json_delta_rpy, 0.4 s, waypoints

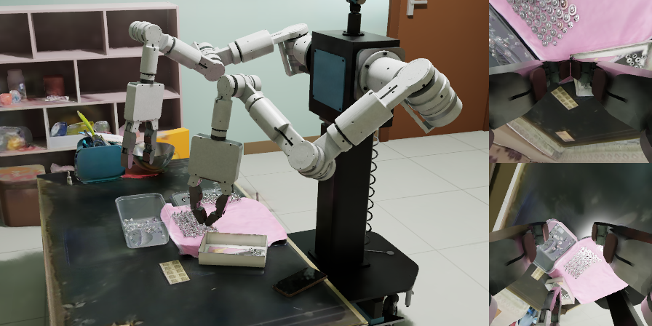R 692 -240 195, 18 5 -98, -77 -62 -17, 101. L 538 79 78, 17 -1 -99, -77 63 -14, 14. Camera 986 1676 887, -32 -88 -34, -94 34 0

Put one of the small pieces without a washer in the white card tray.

{"right": {"position": {"x": -0.8, "y": 1.9, "z": -0.7}, "rotation": {"roll": 0.2, "pitch": -0.1, "yaw": -0.1}}, "left": {"position": {"x": -45.8, "y": 51.8, "z": -32.8}, "rotation": {"roll": 0.8, "pitch": 8.2, "yaw": 0.3}}}
